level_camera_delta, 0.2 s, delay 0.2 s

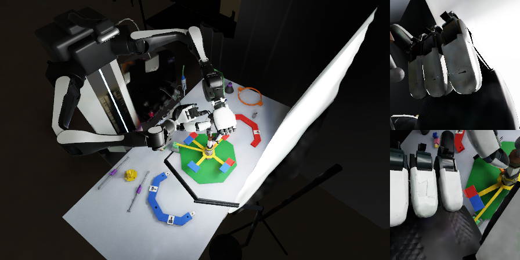R 45 708 518, 94 33 -10, 6 -42 -90, 90, tips 35 125 70, 36 9 77, 23 74 8, 39 72 -5, 53 72 -17. L 71 809 481, -63 62 -46, 58 -2 -82, 21, tips 31 -96 70, 31 -48 73, 20 -74 9, 32 -73 -5, 47 -73 -20. Camera 1024, 0 84 54, 100 0 0

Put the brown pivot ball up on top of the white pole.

R500500500500500500505t500499500i500501500 L500500499500520502479t500500500r500500500
